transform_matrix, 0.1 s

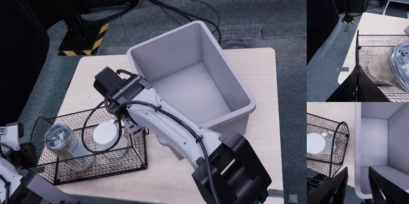R 276 58 206, 42 11 -90, 48 -87 12, 48. L 186 436 152, 70 19 -69, 27 -96 0, 3. Camera -123 -201 868, 53 31 -79, 17 -95 -25
right matrix: 0.765 0.484 0.424 0.276 0.486 -0.867 0.112 0.058 0.421 0.120 -0.899 0.206; gripper: 0.048
left matrix: 0.666 0.266 0.697 0.186 0.185 -0.964 0.191 0.436 0.722 0.002 -0.692 0.152; gripper: 0.003

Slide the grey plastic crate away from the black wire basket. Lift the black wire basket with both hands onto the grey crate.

right matrix: 0.721 0.417 0.554 0.284 0.399 -0.903 0.160 0.087 0.567 0.106 -0.817 0.221
left matrix: 0.656 0.353 0.667 0.179 0.248 -0.936 0.251 0.451 0.713 0.001 -0.701 0.154; gripper: 0.000
